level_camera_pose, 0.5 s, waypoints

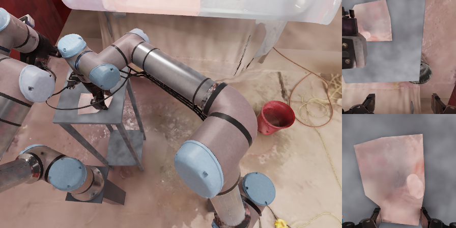R -266 733 453, 7 100 0, 11 0 99, 63. L -411 572 543, 1 89 46, -100 -1 6, 88. Camera 1645, 0 88 47, 100 -1 0
R434683363507600500511500599063 L397643386501589546400499506088

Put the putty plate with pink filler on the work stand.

R434683363507600500511500599078
